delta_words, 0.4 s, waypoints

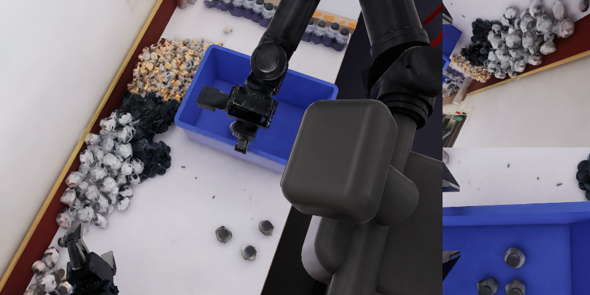R 67 1006 410, 0 100 -1, 39 0 92, 67. L -275 892 139, -19 48 85, -37 -84 39, 105. Camera 1195, 0 93 36, 100 0 0

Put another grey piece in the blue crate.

R right 35 down 15 near 132 tipnear 3 ccw 1 tipright 7 open 1 L right 0 tipaway 0
